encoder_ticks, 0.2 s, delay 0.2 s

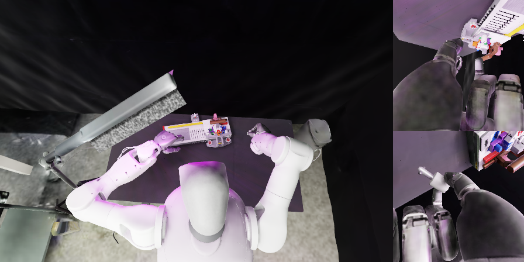R joints 127 -18 -89 93 20 -37 1, 536 -291 104, 25 32 -91, -61 79 10, 18, tips -42 -82 196, -42 -109 197, -26 -79 97, -5 -80 91, 14 -85 82. L joints 62 -73 15 116 -104 -3 -1, 413 133 194, 12 -45 -88, 92 -30 27, 37, tips -44 79 194, -44 126 194, -22 83 95, -3 85 90, 15 90 78. Camera 7 29 1301, 40 1 -91, 1 -100 -1
3489,1841,1036,3110,2275,1628,2062,18,-42,-82,196,-42,-109,197,-26,-79,97,-5,-80,91,14,-85,82,2757,1220,2216,3371,866,2017,2031,37,-44,79,194,-44,126,194,-22,83,95,-3,85,90,15,90,78

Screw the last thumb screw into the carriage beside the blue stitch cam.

3482,1792,1074,3133,2277,1576,2148,0,-42,-82,196,-42,-109,197,-26,-79,97,-5,-80,91,14,-85,82,2757,1220,2216,3371,866,2017,2031,38,-44,79,194,-44,125,194,-22,83,95,-3,85,90,15,90,78
